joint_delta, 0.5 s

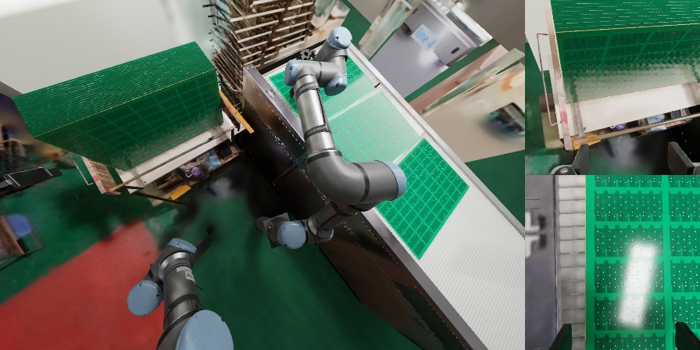R joints -103 -115 -69 -76 94 -30, 671 -578 52, 20 2 -98, 29 -96 3, 88. L joints -50 -60 -100 -91 63 29, 416 322 241, 51 -16 -84, 5 -98 21, 71. Camera 182 -100 674, 18 -23 -96, -32 -93 16

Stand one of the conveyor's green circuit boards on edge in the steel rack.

R520459549415453518500 L478467546491459442499
